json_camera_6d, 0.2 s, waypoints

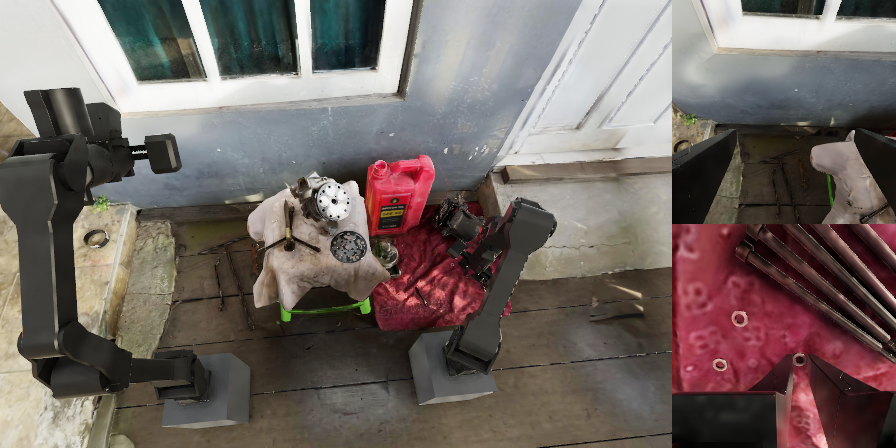R 427 166 1129, 0 54 84, 65 64 -41, 10. L -358 -130 638, -6 -33 94, 99 -11 3, 86. Camera 762, -2 -52 -85
{"right": {"position": [0.427, 0.166, 1.129], "rotation": [0.759, -0.546, 0.354, 0.651, 0.641, -0.407], "gripper": 0.010}, "left": {"position": [-0.358, -0.130, 0.638], "rotation": [-0.091, -0.939, -0.331, 0.994, -0.106, 0.026], "gripper": 0.086}}

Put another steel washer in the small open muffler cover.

{"right": {"position": [0.426, 0.160, 1.121], "rotation": [0.760, -0.547, 0.351, 0.650, 0.632, -0.422], "gripper": 0.003}, "left": {"position": [-0.358, -0.130, 0.638], "rotation": [-0.090, -0.939, -0.332, 0.994, -0.105, 0.026], "gripper": 0.086}}
